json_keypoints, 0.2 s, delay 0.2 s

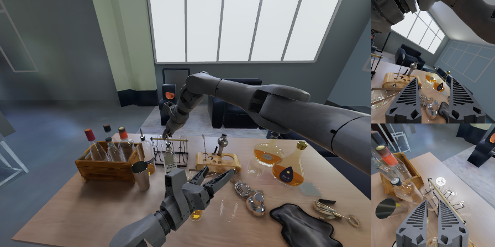R 532 125 239, 35 39 -85, 75 -66 0, 35. L 234 -97 285, 68 -73 -8, -59 -61 52, 103. Base. Camera -117 23 696, 87 -1 -50, -2 -100 -1
{"right": {"points": [490.4, 77.7, 340.9, 511.8, 143.2, 238.9, 553.2, 106.7, 239.0]}, "left": {"points": [151.7, -10.4, 294.6, 197.2, -135.2, 317.5, 270.3, -59.7, 253.5]}, "base": [0.0, 0.0, 0.000]}

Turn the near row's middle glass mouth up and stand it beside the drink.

{"right": {"points": [492.1, 74.9, 331.7, 497.8, 153.9, 229.3, 570.5, 89.3, 229.7]}, "left": {"points": [151.8, -10.4, 294.6, 196.8, -135.7, 317.6, 270.7, -59.4, 252.9]}, "base": [0.0, -0.1, 0.000]}
